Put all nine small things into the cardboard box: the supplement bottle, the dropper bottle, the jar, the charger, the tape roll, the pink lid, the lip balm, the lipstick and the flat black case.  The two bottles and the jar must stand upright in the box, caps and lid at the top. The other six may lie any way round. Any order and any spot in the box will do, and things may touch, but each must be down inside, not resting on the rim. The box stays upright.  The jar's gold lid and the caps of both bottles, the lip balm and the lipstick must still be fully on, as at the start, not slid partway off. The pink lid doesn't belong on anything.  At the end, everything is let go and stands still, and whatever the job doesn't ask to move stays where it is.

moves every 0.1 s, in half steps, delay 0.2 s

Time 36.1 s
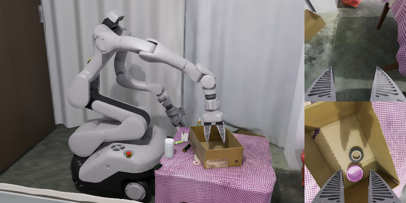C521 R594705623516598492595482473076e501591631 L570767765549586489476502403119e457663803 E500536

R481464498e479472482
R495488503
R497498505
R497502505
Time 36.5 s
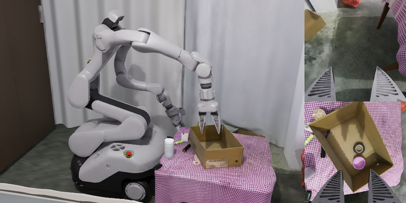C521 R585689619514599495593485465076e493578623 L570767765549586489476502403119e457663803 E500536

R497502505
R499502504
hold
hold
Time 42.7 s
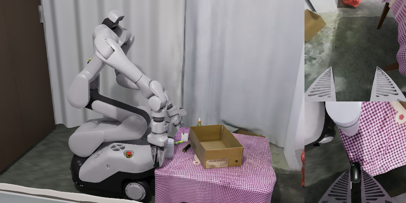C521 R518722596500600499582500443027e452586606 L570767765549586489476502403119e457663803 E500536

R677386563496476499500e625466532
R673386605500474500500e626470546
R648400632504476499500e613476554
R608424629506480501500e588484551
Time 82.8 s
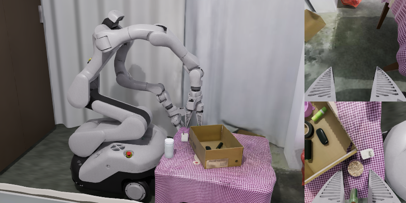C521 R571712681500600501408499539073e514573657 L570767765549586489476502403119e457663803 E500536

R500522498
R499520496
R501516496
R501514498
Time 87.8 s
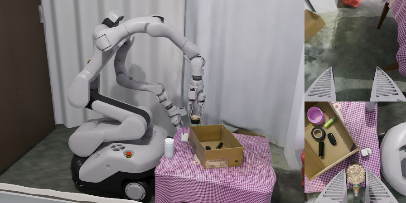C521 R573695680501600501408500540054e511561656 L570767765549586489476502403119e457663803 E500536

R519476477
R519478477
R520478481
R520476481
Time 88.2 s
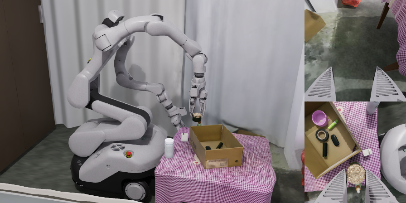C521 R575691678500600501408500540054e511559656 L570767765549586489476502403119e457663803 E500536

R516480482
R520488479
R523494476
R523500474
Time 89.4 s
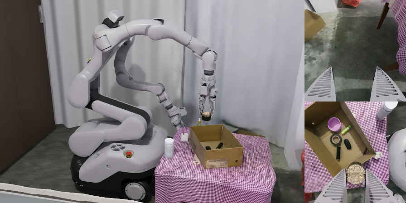C521 R587685667501600500408501539054e512565655 L570767765549586489476502403119e457663803 E500536

R518510479499484494500
R514508480499488496500
R510514479498492499500
R510522479498494499500
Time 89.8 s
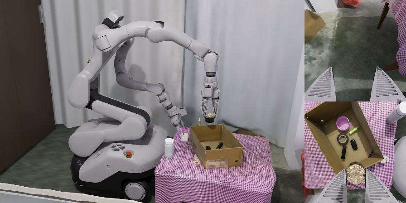C521 R592686664505600501405504530054e512568652 L570767765549586489476502403119e457663803 E500536

R510528479498492499500
R511528479498492499500
R513526478498494499500
R511526479498494500500
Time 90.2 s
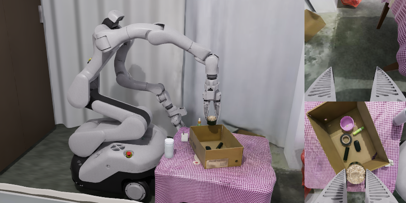C521 R594689661506600500404506526054e512571652 L570767765549586489476502403119e457663803 E500536

R505520485
R498526492
R496530493
R496534493
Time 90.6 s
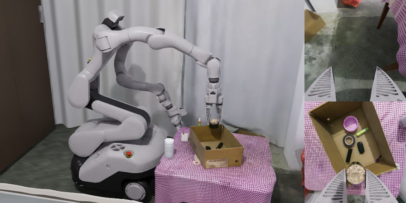C521 R597693658507600500403507524054e513576651 L570767765549586489476502403119e457663803 E500536

R498534492
R497536495
R498536492
R498534492
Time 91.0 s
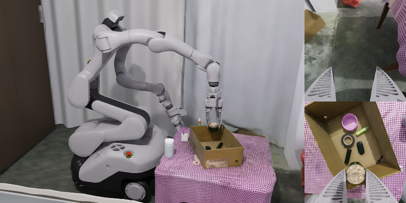C521 R597698658507600501403506524054e513581652 L570767765549586489476502403119e457663803 E500536

R496534493
R495534495
R497534495
R497534495
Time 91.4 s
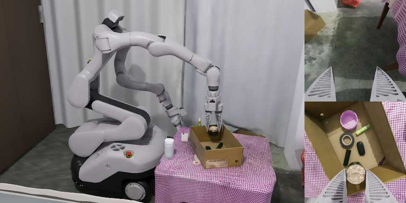C521 R597705658507600501403506524054e513587653 L570767765549586489476502403119e457663803 E500536

R495536495
R497528497
R497528497
R495530495
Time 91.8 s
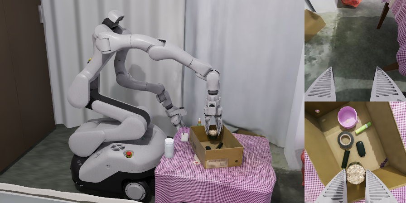C521 R597710658507600500403506524054e513592654 L570767765549586489476502403119e457663803 E500536

R493534496
R493536496
R493530497
R491522498
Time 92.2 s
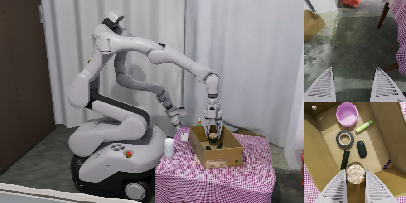C521 R597715657507600500403507524054e513597655 L570767765549586489476502403119e457663803 E500536

R493518497e496514501
R495514497
R497512505
R495508503
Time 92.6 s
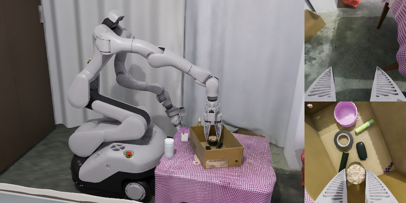C521 R596719657507600499403507524054e512602656 L570767765549586489476502403119e457663803 E500536

R494506501e497502495
R496504501500498500515
R499502496498498499515
R499500496498498500511
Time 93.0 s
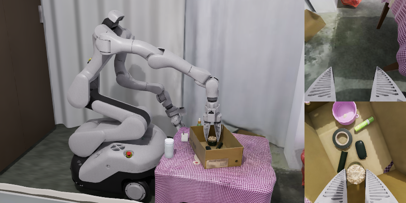C521 R596720658507600500403506524056e512603657 L570767765549586489476502403119e457663803 E500536

R499500494e498508499
R498492499
R497480503
R503466497
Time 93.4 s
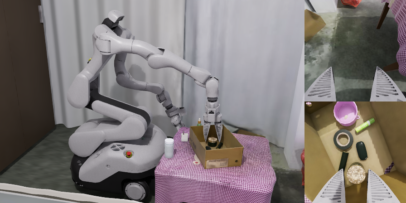C521 R596720657507600500403507523068e512603656 L570767765549586489476502403119e457663803 E500536

R503464497
R504464499
R504466499
R504466499
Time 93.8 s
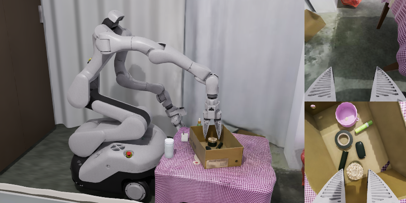C521 R595715657506600499403506522068e513595654 L570767765549586489476502403119e457663803 E500536

R502466500
R504478499
R504478499e497486488
R500472500
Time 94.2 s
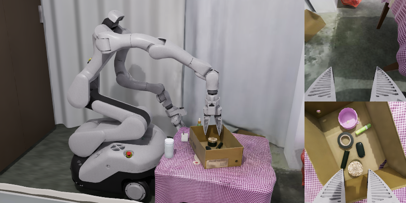C521 R596709657506600499403506522068e513589653 L570767765549586489476502403119e457663803 E500536

R499466494
R501466496
R502466500
R502466501
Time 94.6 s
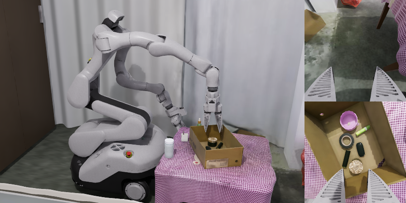C521 R596705657506600500403506522068e513586652 L570767765549586489476502403119e457663803 E500536

R502466501
R500466502
R500476502
R501488504
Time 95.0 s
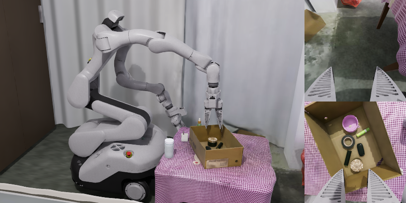C521 R596699657507600499403507522068e513581651 L570767765549586489476502403119e457663803 E500536

R499496504
R499496504
R499496504
hold
hold
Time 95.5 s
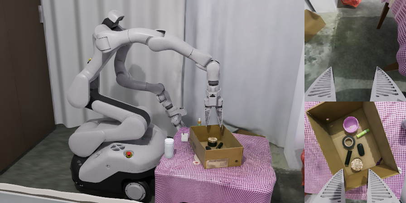C521 R596696657507600499403507522068e513579651 L570767765549586489476502403119e457663803 E500536

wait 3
R502500501501502498500e500496498
R510496506505508495500e496492493
R521490510508516490500e493486489
R528486514513524485500e492480483
R531480511514532482500e487472478
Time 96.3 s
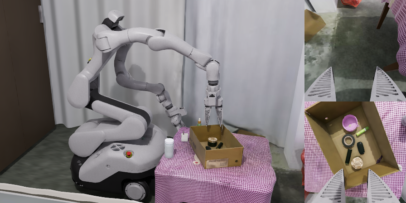C521 R597696658509600502404508527068e512577650 L570767765549586489476502403119e457663803 E500536

R531474503516538482500e484470475
R526470496517544484500e481466472
R516466488515548486500e479462470
R499466480512552489500e474460467
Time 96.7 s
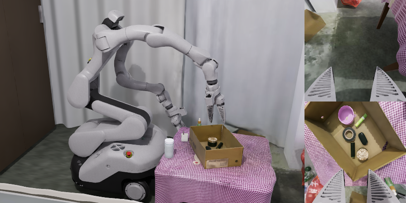C521 R603692661522597509415515550068e510572645 L570767765549586489476502403119e457663803 E500536

R480468474511554493500e469458464
R455472474508552500500e467458465
R431474477506550507500e465460465
R410476484505546511500e463462466
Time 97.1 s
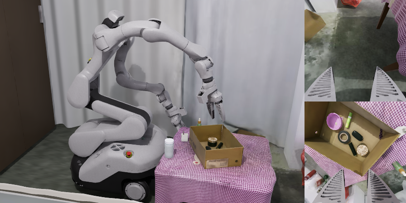C521 R602686658532595508441513579068e505565639 L570767765549586489476502403119e457663803 E500536

R391478493502538516500e462464468
R382476503501532520500e462468470
R375474511501526522500e463472474
R376472515501518522500e463474474
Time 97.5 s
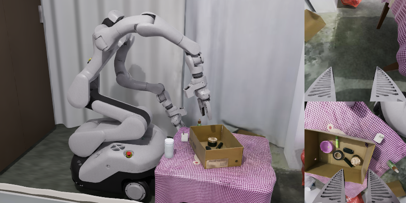C521 R582682657524597502467506594068e498558633 L570767765549586489476502403119e457663803 E500536

R385470517501512520500e466478477
R397470516498508519500e471482482
R413472516499504515500e476486485
R437478513498502511500e481490490
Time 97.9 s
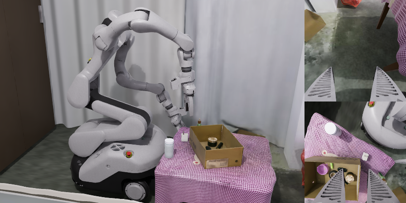C521 R558677661508600500479501598068e492553628 L570767765549586489476502403119e457663803 E500536

R464486504499502506500e490494494
R485494499e495496497
R495500497
R495502497
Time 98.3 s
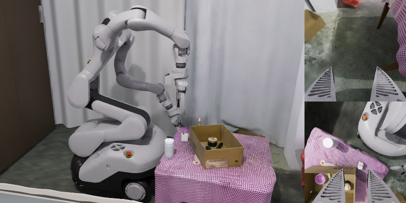C521 R547673663502600500481500598068e489552627 L570767765549586489476502403119e457663803 E500536

R495502495
R495502495
R495502495
R497502497
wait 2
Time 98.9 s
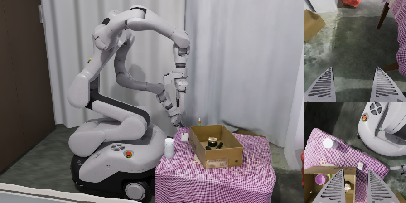C521 R547673663502600500481500598068e488551626 L570767765549586489476502403119e457663803 E500536

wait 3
R507514504500502500500e509510502
R528550516500510500500e529538508
R551596533501520498500e551574517
R551634541502526500500e561602523
R535648543500530502500e555614526
R517636539501528504500e543608527
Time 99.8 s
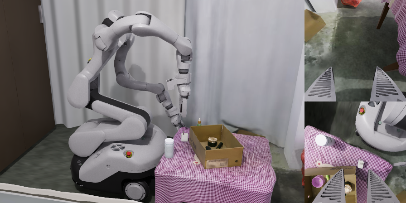C521 R553686667502600500490500600068e494561628 L570767765549586489476502403119e457663803 E500536

R503596528501518504500e525576519
R499544515500506502500e511536510
R504510507
R509500504
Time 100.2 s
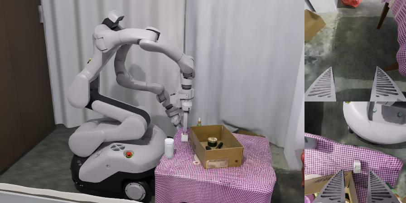C521 R556707672500600500506500600068e502577632 L570767765549586489476502403119e457663803 E500536

R507498504
R505498505
R505498505
R505500503
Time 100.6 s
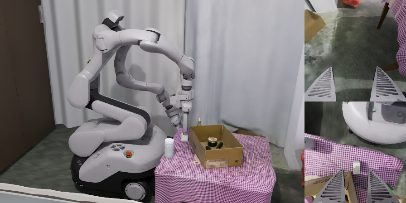C521 R556708672500600500506500600068e502579632 L570767765549586489476502403119e457663803 E500536

hold
hold
hold
R504510499500504500494
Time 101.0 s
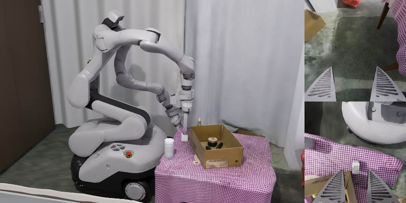C521 R556708673500600500506500600068e502579633 L570767765549586489476502403119e457663803 E500536

R504522499500506500494
R500520500500504500488
R496520501500502500488
R498522500500500500490
R498524500
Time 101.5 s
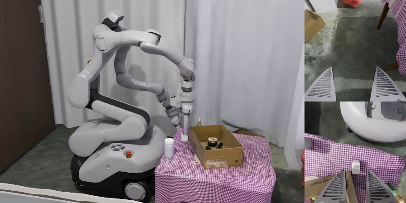C521 R557711673501600500509500600054e503581633 L570767765549586489476502403119e457663803 E500536

R500524498
R499522496
R499520496
R497518497
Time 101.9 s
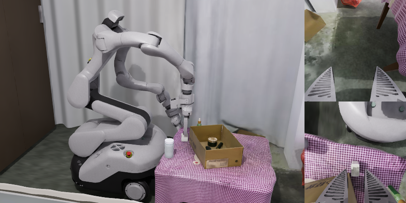C521 R557715674501600500509500600048e503583634 L570767765549586489476502403119e457663803 E500536

R497516497
R499514496
R499514494
R499514494
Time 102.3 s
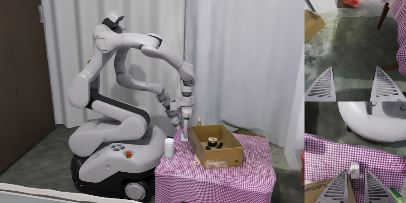C521 R557718674501600500509499600048e504585634 L570767765549586489476502403119e457663803 E500536

R497512495
R497510495
R499506496
R499504496
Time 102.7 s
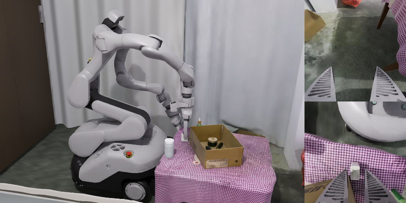C521 R557720674501600500509499600048e504587635 L570767765549586489476502403119e457663803 E500536

R499504494498500500494
R497504495498500500494
R497504495500500500488
R497502497500500500488
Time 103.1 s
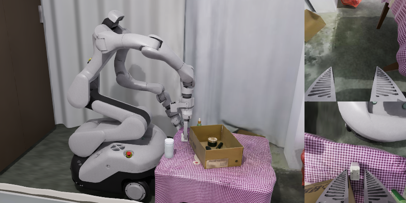C521 R558721674501600500509500600044e504587635 L570767765549586489476502403119e457663803 E500536

R498502499500500500488
R498500500500500500488
R498488499500500500488
R498476499500500500488
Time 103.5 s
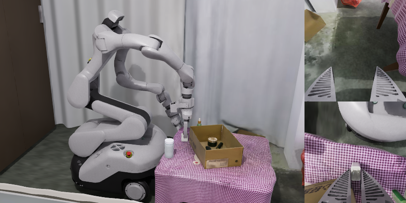C521 R558721673501600500509500600027e504587635 L570767765549586489476502403119e457663803 E500536

R502478500500500500494
R500488502500500502494
R499494502500500502494
R501494504500502500504
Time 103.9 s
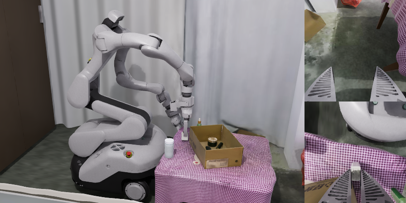C521 R557718673501600500508500600026e503585634 L570767765549586489476502403119e457663803 E500536

R499496504
R501496506
R502496501
R502496501
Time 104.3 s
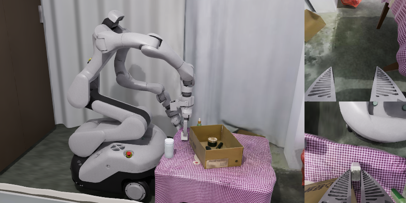C521 R557718673500600499509501600026e504585634 L570767765549586489476502403119e457663803 E500536

hold
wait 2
R500488502
R500476502
R500470502
